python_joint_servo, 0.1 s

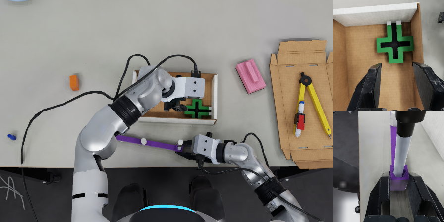R joints -12 -43 36 -8 22 6 47, 226 -26 19, 14 88 -45, 99 -15 1, 18. L joints -83 21 -71 38 -28 35 -65, 339 -36 79, -2 -46 -89, -100 6 -1, 36. Camera 60 6 938, 28 1 -96, 3 -100 0
right.servo_j([-0.210, -0.757, 0.628, -0.131, 0.389, 0.107, 0.820])
right.gripper.move(0.018)
left.servo_j([-1.452, 0.358, -1.238, 0.671, -0.489, 0.617, -1.139])
left.gripper.move(0.036)

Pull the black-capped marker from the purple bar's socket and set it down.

right.gripper.move(0.000)
left.servo_j([-1.296, 0.662, -1.084, 0.229, -0.627, 0.708, -0.988])
left.gripper.move(0.040)
